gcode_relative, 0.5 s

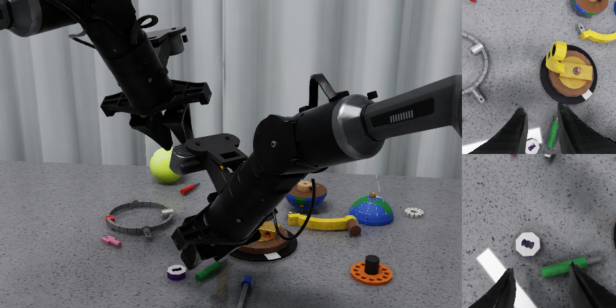R 310 33 46, 37 48 -80, 75 -66 -5, 40. L 385 80 173, 45 -27 -85, -20 -96 19, 23. Camera -311 -83 391, 94 12 -32, 13 -99 0

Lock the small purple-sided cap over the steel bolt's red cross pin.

T1 G91 G1 X0.2 Y11.0 Z-8.1 A0.2 B-0.4 C0.6 S39.9
T2 G91 G1 X0.0 Y-0.5 Z-0.1 A-0.1 B0.1 C-0.1 S23.7
